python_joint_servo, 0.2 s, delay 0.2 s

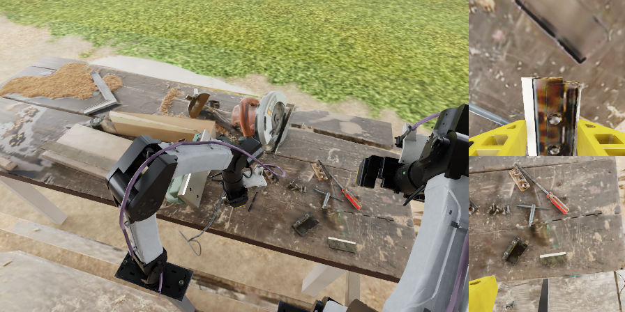R joints -14 77 98 -83 -5 -12, 273 -282 323, 48 -2 -88, -2 -100 2, 94. L joints -28 101 66 -51 1 25, 282 73 64, 6 -6 -100, -81 -59 -1, 34. Camera -107 -44 777, 60 19 -78, 30 -95 0
right.servo_j([-0.240, 1.339, 1.709, -1.451, -0.090, -0.204])
right.gripper.move(0.094)
left.servo_j([-0.497, 1.754, 1.156, -0.891, 0.023, 0.439])
left.gripper.move(0.034)

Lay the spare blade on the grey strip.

left.servo_j([-0.399, 1.443, 1.161, -1.193, 0.007, 0.137])
left.gripper.move(0.000)
